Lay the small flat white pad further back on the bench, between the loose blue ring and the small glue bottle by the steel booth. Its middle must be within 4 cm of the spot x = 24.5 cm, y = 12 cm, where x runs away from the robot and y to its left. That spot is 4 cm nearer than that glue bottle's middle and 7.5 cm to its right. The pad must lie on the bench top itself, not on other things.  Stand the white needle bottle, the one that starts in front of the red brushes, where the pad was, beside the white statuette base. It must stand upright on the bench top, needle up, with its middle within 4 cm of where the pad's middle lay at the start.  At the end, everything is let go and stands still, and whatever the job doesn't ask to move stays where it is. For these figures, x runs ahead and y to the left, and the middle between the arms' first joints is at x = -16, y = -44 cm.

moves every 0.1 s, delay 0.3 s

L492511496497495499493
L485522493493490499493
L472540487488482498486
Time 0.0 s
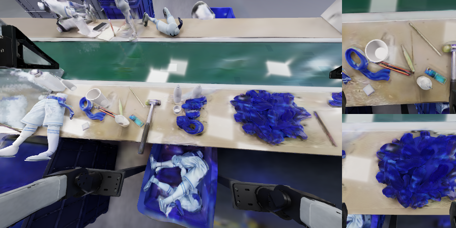C565 R592537290502589546600501493098 L418536305506588547599498490098

L463549483486476497488
L458555480484472497483
L458555479483472497488
L458558480483472497484
L458563481482472497489
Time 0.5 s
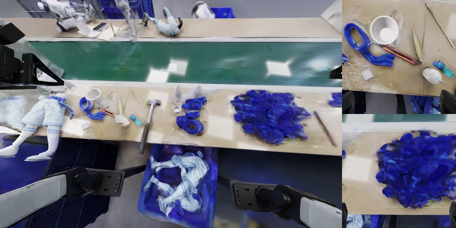C565 R592537290502589546600501493098 L409551300503594533600494508078

L464568482484475498487
L469570483486478498492
L480565487490485499495
L489560490493490499500
L496547493496495500500
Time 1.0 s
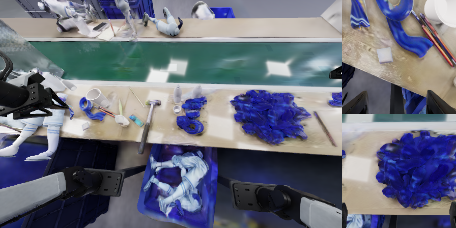C565 R592537290502589546600501493098 L393577293499599511590496543054

L498537494497496500500
L497525495498497500500
L498518495498497500500
L497510496
L497506497
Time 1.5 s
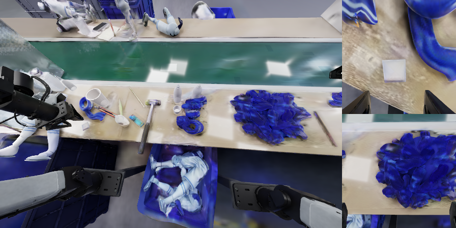C565 R592537290502589546600501493098 L390598290499600505586498551051

L497504498
L497504498
L497504498
L498504497
L499502498
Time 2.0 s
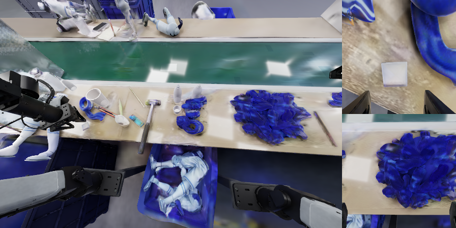C565 R592537290502589546600501493098 L390601290499600505586498552051

hold
hold
hold
L499507500
L499512500
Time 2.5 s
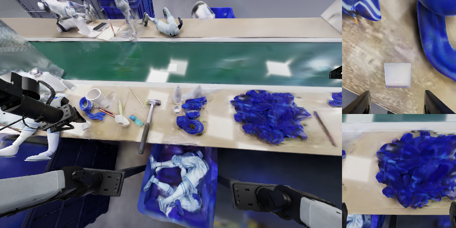C565 R592537290502589546600501493098 L389602289499600504585499553051

L500515498
L501513497
L501510498
L501508499
L501508499
L501506500
